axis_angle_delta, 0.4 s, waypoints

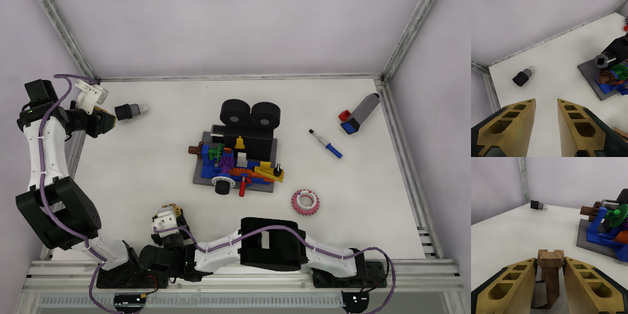R 169 209 67, 95 25 -21, 26 -96 5, 34. L 398 376 234, 63 -39 -67, -53 -85 0, 30. Camera -159 -4 966, 49 2 -87, 0 -100 -2

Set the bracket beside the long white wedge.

right position: 0.0 0.1 2.2; rotation: 0.98 -0.14 -0.16 2.9; gripper: 0.0
left position: 0.0 0.0 0.0; gripper: 3.0
